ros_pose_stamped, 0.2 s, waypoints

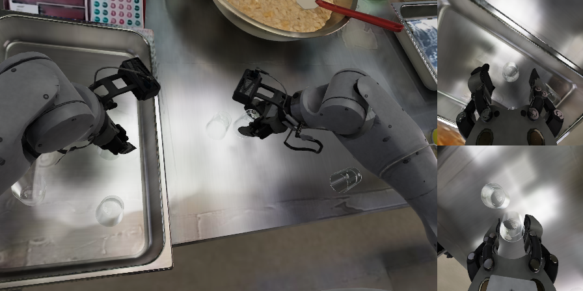R 489 -91 45, 25 43 -87, 86 -51 0, 47. L 441 193 91, 28 -34 -90, -82 -56 -5, 77. Camera 151 196 704, 37 -29 -88, -11 -96 26
right_pose: {position: {x: 0.4889, y: -0.0912, z: 0.0449}, orientation: {x: -0.839, y: -0.478, z: -0.224, w: 0.130}}
right_gripper: {position: 0.0475}
left_pose: {position: {x: 0.4409, y: 0.1926, z: 0.0911}, orientation: {x: 0.859, y: -0.459, z: 0.211, w: 0.085}}
left_gripper: {position: 0.0766}

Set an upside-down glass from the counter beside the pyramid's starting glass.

right_pose: {position: {x: 0.4890, y: -0.0885, z: 0.0456}, orientation: {x: -0.840, y: -0.475, z: -0.226, w: 0.130}}
right_gripper: {position: 0.0413}
left_pose: {position: {x: 0.4419, y: 0.1933, z: 0.0913}, orientation: {x: 0.857, y: -0.461, z: 0.212, w: 0.087}}
left_gripper: {position: 0.0779}
